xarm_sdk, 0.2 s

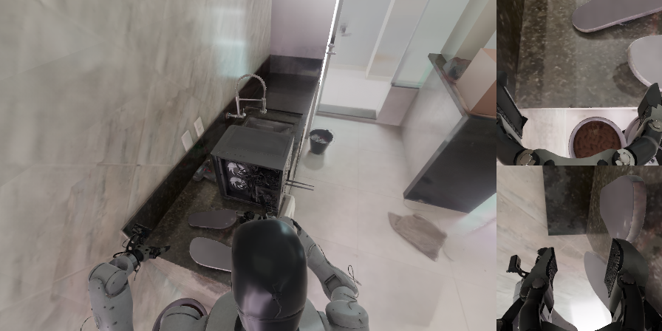R 496 76 156, 46 87 -20, 1 -24 -97, 52. L 361 446 201, 78 -29 -55, -38 -92 -5, 121. Camera -79 19 1103, 70 0 -71, -4 -100 -4
right.set_servo_cartesian([496.1, 75.6, 156.4, -101.9, -6.8, -26.3])
right.set_gripper_position(369)
left.set_servo_cartesian([360.7, 446.0, 200.7, -174.5, -56.2, -27.2])
left.set_gripper_position(850)

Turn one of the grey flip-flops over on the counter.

right.set_servo_cartesian([496.7, 75.4, 153.8, -101.9, -6.6, -26.4])
right.set_gripper_position(368)
